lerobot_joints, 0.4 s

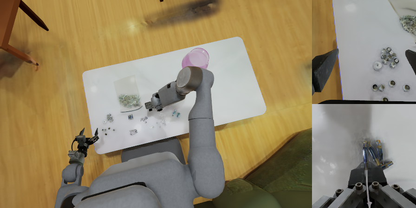R joints 23 73 -124 88 68 -24 -3, 350 -147 28, 1 0 -100, 100 7 1, 7. L joints 117 -54 -44 -114 -29 4 10, 294 335 183, 78 -20 -59, -24 -97 2, 88. Camera 193 -97 1232, 15 -3 -99, -23 -97 0
{"right_j1.pos": 22.8, "right_j2.pos": 73.5, "right_j3.pos": -123.6, "right_j4.pos": 88.0, "right_j5.pos": 67.9, "right_j6.pos": -23.7, "right_j7.pos": -3.4, "right_grip.pos": 8, "left_j1.pos": 116.6, "left_j2.pos": -54.4, "left_j3.pos": -43.6, "left_j4.pos": -113.9, "left_j5.pos": -28.7, "left_j6.pos": 4.3, "left_j7.pos": 10.2, "left_grip.pos": 100}

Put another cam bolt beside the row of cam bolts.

{"right_j1.pos": 20.0, "right_j2.pos": 71.7, "right_j3.pos": -115.1, "right_j4.pos": 89.4, "right_j5.pos": 83.9, "right_j6.pos": -31.6, "right_j7.pos": 6.1, "right_grip.pos": 1, "left_j1.pos": 116.6, "left_j2.pos": -54.4, "left_j3.pos": -43.6, "left_j4.pos": -113.9, "left_j5.pos": -28.7, "left_j6.pos": 4.3, "left_j7.pos": 10.2, "left_grip.pos": 100}
